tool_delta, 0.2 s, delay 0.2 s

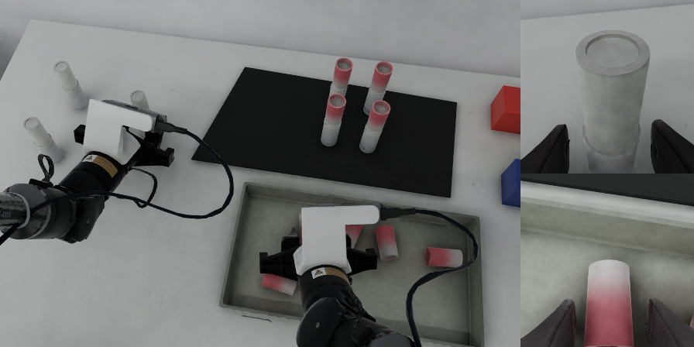R 69 662 256, -3 67 74, 100 0 4, 38. L -175 650 437, 27 41 87, 96 -1 -29, 44. Camera 681, 0 88 47, 100 0 0

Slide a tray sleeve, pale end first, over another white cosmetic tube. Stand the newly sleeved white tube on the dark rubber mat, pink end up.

R504498502500502500501 L505501499500502500501
